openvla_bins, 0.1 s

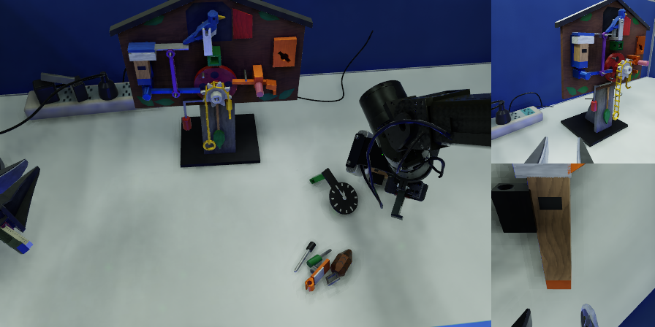R 288 20 750, 42 25 87, 33 -94 11, 31. L -284 11 576, 53 -71 46, 85 39 -36, 19. Camera 618, 0 -68 -73

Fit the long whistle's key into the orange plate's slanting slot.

129 129 131 128 128 128 89 128 128 128 128 128 128 51
